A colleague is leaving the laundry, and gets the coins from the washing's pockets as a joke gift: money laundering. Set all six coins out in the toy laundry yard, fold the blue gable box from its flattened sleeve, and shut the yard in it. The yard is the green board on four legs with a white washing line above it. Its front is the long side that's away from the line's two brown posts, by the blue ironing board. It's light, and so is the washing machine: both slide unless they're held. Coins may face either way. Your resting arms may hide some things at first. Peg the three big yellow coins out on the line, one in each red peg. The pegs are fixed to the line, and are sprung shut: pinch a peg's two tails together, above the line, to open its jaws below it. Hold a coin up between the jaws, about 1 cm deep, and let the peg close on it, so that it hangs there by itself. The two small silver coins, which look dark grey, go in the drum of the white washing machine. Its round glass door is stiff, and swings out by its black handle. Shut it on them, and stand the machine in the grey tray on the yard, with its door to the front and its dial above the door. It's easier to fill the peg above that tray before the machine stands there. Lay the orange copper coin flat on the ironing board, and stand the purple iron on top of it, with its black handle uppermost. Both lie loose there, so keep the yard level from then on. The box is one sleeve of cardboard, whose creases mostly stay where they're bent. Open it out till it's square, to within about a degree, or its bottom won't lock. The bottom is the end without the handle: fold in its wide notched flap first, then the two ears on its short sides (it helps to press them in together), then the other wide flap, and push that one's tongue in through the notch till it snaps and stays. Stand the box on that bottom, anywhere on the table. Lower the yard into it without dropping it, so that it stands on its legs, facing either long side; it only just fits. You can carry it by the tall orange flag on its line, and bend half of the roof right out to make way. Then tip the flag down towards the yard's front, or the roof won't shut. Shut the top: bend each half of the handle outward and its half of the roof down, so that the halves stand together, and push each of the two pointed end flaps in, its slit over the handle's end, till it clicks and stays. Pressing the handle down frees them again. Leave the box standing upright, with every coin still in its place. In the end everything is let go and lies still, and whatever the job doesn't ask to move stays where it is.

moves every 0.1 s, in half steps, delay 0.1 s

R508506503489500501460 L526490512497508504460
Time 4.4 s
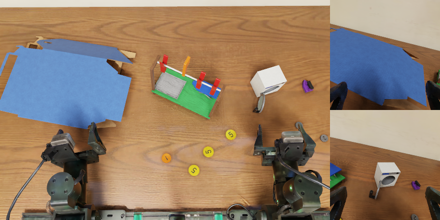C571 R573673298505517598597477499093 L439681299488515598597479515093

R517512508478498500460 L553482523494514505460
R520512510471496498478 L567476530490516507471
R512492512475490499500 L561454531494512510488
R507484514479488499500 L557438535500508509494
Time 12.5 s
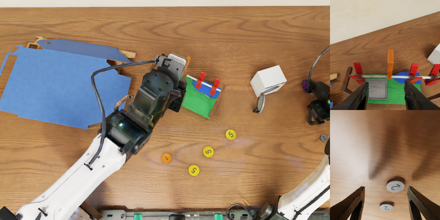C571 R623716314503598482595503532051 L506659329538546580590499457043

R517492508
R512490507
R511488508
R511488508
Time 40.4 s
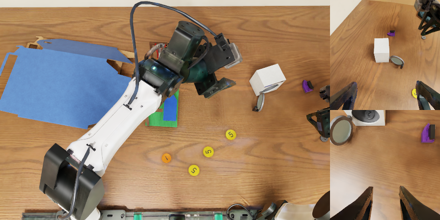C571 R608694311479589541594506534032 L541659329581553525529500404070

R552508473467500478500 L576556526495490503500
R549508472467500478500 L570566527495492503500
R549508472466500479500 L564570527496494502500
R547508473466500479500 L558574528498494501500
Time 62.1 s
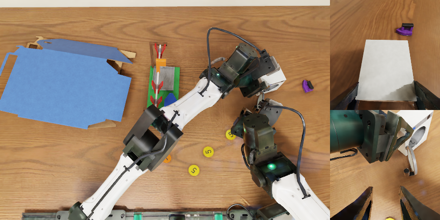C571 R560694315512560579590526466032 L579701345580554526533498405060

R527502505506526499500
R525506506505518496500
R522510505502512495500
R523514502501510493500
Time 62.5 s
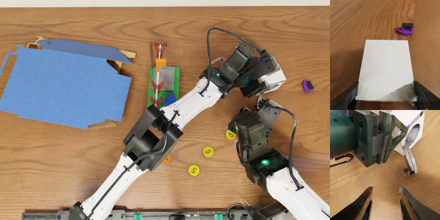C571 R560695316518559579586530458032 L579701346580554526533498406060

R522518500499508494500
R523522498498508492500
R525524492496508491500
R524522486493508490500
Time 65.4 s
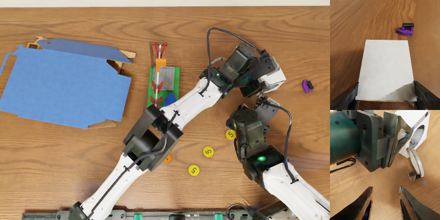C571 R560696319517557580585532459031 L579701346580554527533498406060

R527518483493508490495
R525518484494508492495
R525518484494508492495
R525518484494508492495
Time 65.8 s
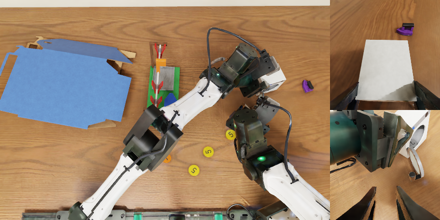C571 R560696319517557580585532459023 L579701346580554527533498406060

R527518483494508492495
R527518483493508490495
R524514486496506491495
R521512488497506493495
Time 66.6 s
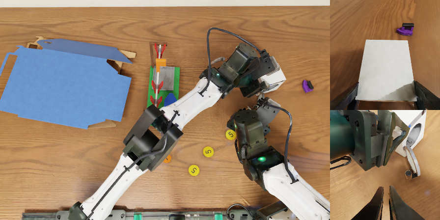C571 R561697318519558579585531458006 L579701346580554527533498406060

R517508490497506493500
R517508490497506493500
R517508490497506493500
R516506492499504494500
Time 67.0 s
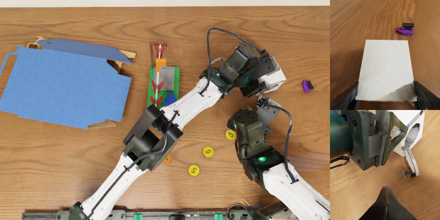C571 R561697318520558579585530457000 L579701346580554527533498406060

R511506495
R507502497
R509510509
R514520520
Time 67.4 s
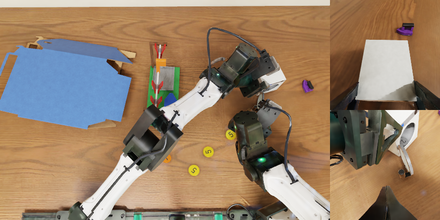C571 R563698318522558579585529455000 L579701346580554527533498406060

R516532524
R511538523495496498500
R506540526495494498500
R504538527496492500500
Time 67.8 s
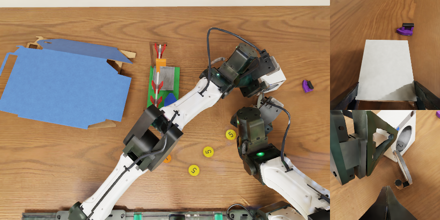C571 R566702322525557578583528452000 L579701346580554527533498406060

R511532519496488500500
R520524510497484499500
R528518498497476499500
R533516485495468498500
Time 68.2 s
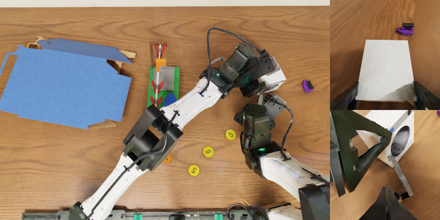C571 R571706325525557579583529453000 L579701346580554527533498406060

R532510489495462498500
R527496501500456500500
R521492517502454499500
R516492525502452499500
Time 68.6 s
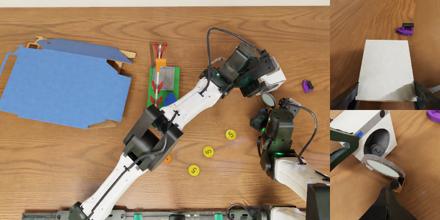C571 R582709322518560578587528459000 L579701346580554527533498406060

R510490540504452500500
R507484557507452501500
R499476567511450499500
R493474565511452499500
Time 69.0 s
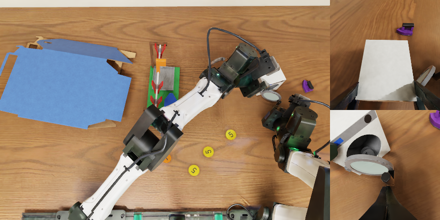C571 R589711325506562578592528471000 L579701346580554527533498406060

R486476555509456500500
R485478547509462500500
R485478543509466500500
R487480537509470500500
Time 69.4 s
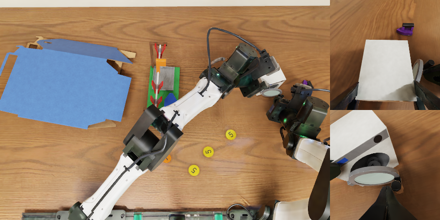C571 R589710332494561579595529485000 L579701346580554527533498406060

R490480531508476498500
R490480529508478498500
R490482531509478500500
R489482532509478500500
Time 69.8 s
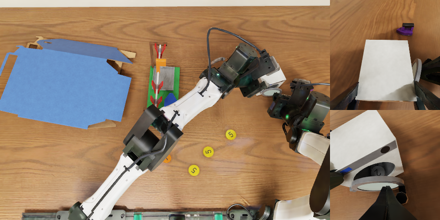C571 R589710335488561578596528493000 L579701346580554527533498406060

R489482527507480501500
R489482523507484501500
R490480520509486500500
R491480518509488500500
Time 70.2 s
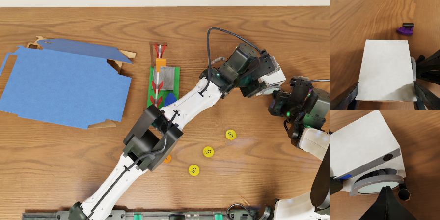C571 R588710337484561577596528497000 L579701346580554527533498406060

R491482518509488500500
R491482518507490501500
R492482517507490501500
R492480517507490501500
R492480517509490500500
R492480517509490500500
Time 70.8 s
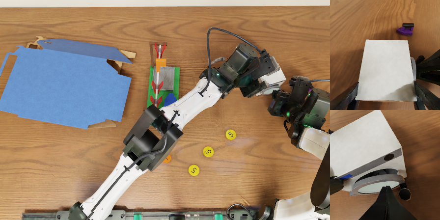C571 R588710337484561577596528498000 L579701346580554527533498406060

R492480517509490500500
R492480517509490500500
R492480517509490500500
R492480517509490500500
R494482516507492501500
R494488512505494502500
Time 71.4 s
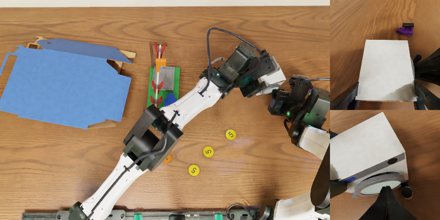C571 R588709338482560578596528500000 L579701346580554527533498406060

R497492508
R498494505
R498494505
R498494505
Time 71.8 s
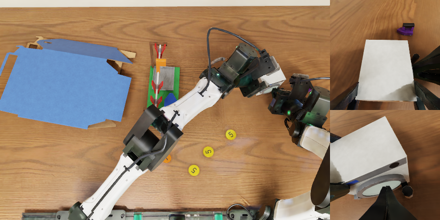C571 R588709338481559578596529501000 L579701346579554527533498406060

R498494505
R498494505
R498494505
R498494505
R498494505
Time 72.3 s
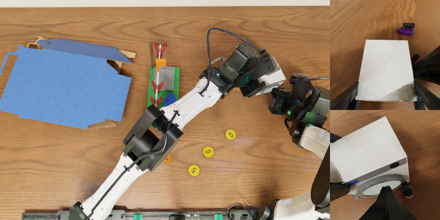C571 R588709338480559578596529502000 L579701346579554527533498406060

R500496504
hold
hold
hold
R507484477502500499540 L500500496500500500520
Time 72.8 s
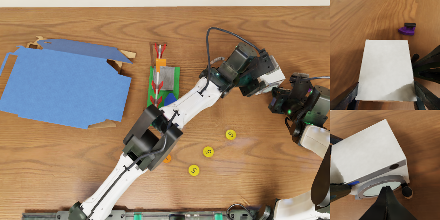C571 R587708339480559578596529503000 L578701346579555527534498406060

R515468453500500500540 L501500497500500500520
R518446436499500498531 L501502497500500500512
R516438431499500498511
R507456439499498498505
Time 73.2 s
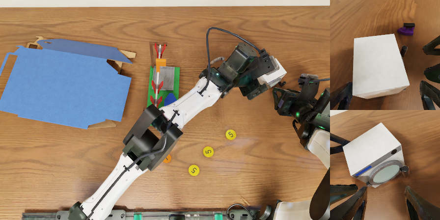C571 R591701334480558579596529502047 L578701346580554527533498406079

R499456436496492495500 L488474494
R493452428489486492500 L479448492
R486452442490480483500 L468418489
R485452467496474473500 L463382491506500495500
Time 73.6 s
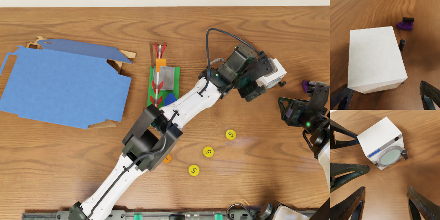C571 R590693323477563574595530504049 L577702344578557525533496406079

R485476478495476476500 L468382493508500494500
R483494477491476476500 L460390495507498497500
R479500479488476475500 L446410494504494500500
R478500482488476475500 L443424496503492501500
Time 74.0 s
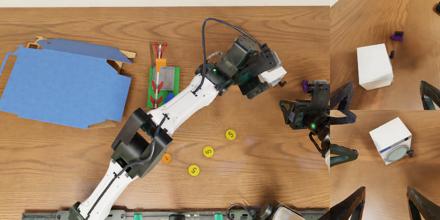C571 R588689320474568569596522515049 L573687341579555525532496405079

R481502483490478474500 L435426493503486501500
R481504483487478473500 L427428490504482503500
R480508481485478474500 L419430488503476505500
R482508482487478473500 L412432493501470506500
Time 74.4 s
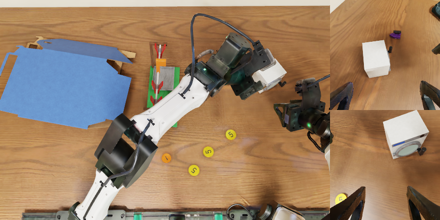C571 R583688318472574561595514527049 L565678337578557527535496406079

R484512481485478474500 L409434494501468506500
R482516480483478473500 L407440495501466506500
R490516485488486479500 L431458504500472504500
R492518484486486480500 L430460502501472506500
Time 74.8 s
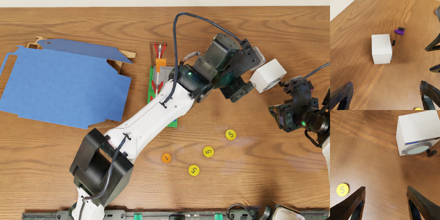C571 R579688317473580553592506538049 L553669333573559534545496411079

R490520478482484480500 L423464497499470507500
R483520479480480476500 L409456490498466510500
R491516482486486480500 L430454502502472504500
R493516481486486480500 L428450503504472503500
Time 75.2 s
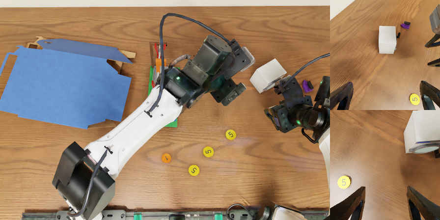C571 R576689316474585546588502547049 L544664329567563540554496416079

R490518478483486479500 L420462496499470507500
R483518477482482475500 L406462489498466510500
R493516481484488481500 L431462499503472505500
R492518479483484477500 L425464500499468503500
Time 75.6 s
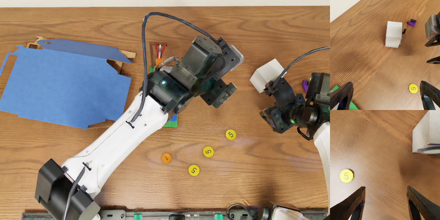C571 R573690314476589539584498555049 L535658326561566545562496421079

R489518477481480474500 L414474496492462506500
R487518477482480475500 L419480496490464507500
R487516477481478474500 L418476499490460502500
R485518474478474468500 L415478498486456502500
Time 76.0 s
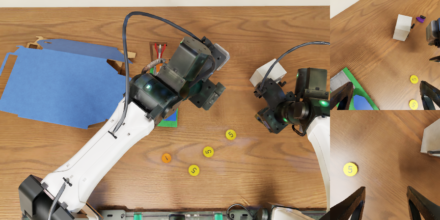C571 R569691313480593530577495564049 L525655323552571547571494430079

R480520472477470466500 L413482499481452502500
R482518471477470465500 L418480504482450500500
R483518473476470463500 L426474508485450496500
R484516475478468462500 L428470507485450496500
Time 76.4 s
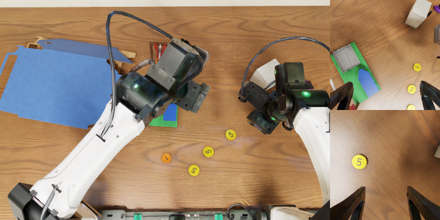C571 R563693310488598517564495577049 L513658320540581544584488447079

R485516474478468462500 L430470507485450496500
R487514473479468461500 L433474508485450496500
R488514475479468461500 L434482509483450497500
R489514477479466461500 L435486508483452497500
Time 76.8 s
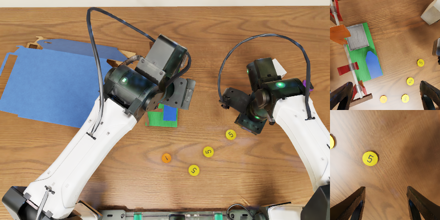C571 R557694308499600505548496588049 L503658318530587539593482468079

R489520477479466461500 L441502510483456497500
R489526477479466461500 L447518510484460499500
R500544480485474467500 L465516510491472500500
R508554485490484474500 L478514506495482503500
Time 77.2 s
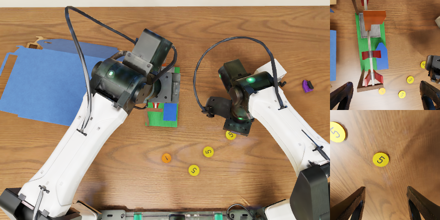C571 R551698305513599496530500595049 L495658318524590536597479488079

R516556483492490479500 L484514503495488504500
R519556475491492480500 L484514503497492504500
R521550470489492481500 L484512503498492505500
R522544472490494483500 L484512503498494505500
